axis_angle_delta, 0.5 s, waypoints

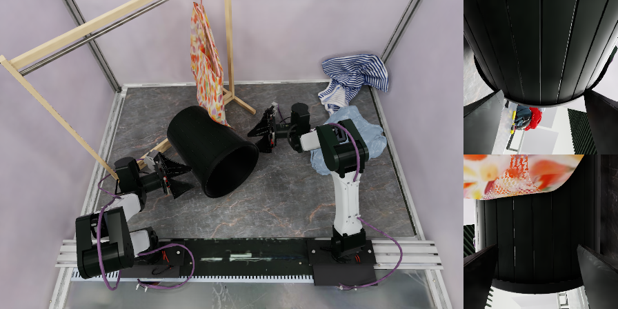R 370 -29 113, -2 100 -6, -9 -6 -99, 84. L 216 181 138, 46 -87 -17, 22 -7 97, 84. Camera -178 7 963, 50 4 -87, 0 -100 -4

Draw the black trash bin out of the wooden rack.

right position: -2.6 2.0 0.2; rotation: 0.20 0.17 0.97 3.1
left position: 2.0 -1.7 -0.4; rotation: 0.62 -0.52 0.58 1.7
